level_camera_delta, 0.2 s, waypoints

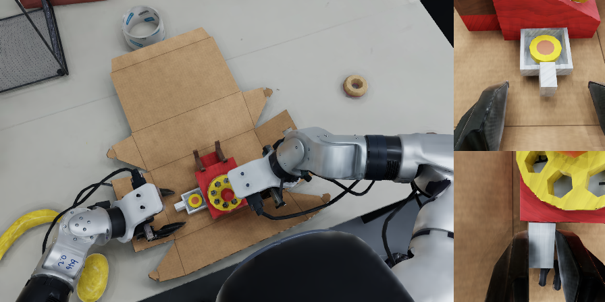R 51 658 172, -39 91 -16, -39 -1 92, 16. L -91 654 142, 75 58 33, 40 1 -92, 55. Camera 674, 0 93 36, 100 0 0

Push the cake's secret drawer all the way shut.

R500500500500500499484 L500498502500499499502
